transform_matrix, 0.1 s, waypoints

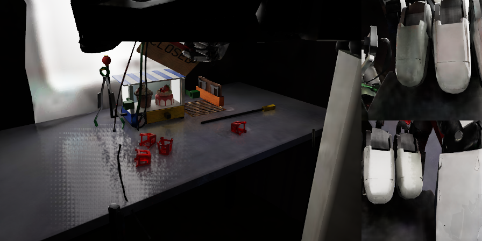R 436 6 258, 69 35 -63, 69 -57 44, 5, tips 41 85 65, 42 54 69, 27 74 5, 41 73 -7, 56 69 -19. L 474 56 343, 23 -31 -92, 64 -67 38, 27, tips 34 -100 73, 36 -47 76, 19 -74 13, 33 -75 -3, 47 -74 -14. Camera -288 583 412, 73 -56 -38, -61 -79 0
right matrix: 0.207 0.692 0.692 0.436 0.738 -0.574 0.354 0.006 0.642 0.438 -0.630 0.258; gripper: 0.005; thumb: 0.041 0.085 0.065; index: 0.042 0.054 0.069; middle: 0.027 0.074 0.005; ring: 0.041 0.073 -0.007; little: 0.056 0.069 -0.019
left matrix: 0.732 0.641 0.233 0.474 0.680 -0.665 -0.308 0.056 -0.042 0.384 -0.922 0.343; gripper: 0.027; thumb: 0.034 -0.100 0.073; index: 0.036 -0.047 0.076; middle: 0.019 -0.074 0.013; ring: 0.033 -0.075 -0.003; little: 0.047 -0.074 -0.014

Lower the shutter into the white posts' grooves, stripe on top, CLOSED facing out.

right matrix: 0.258 0.717 0.648 0.457 0.703 -0.599 0.383 0.011 0.663 0.356 -0.659 0.266; gripper: 0.000
left matrix: 0.732 0.640 0.232 0.474 0.680 -0.665 -0.308 0.056 -0.043 0.383 -0.923 0.344; gripper: 0.033; thumb: 0.034 -0.099 0.073; index: 0.036 -0.048 0.076
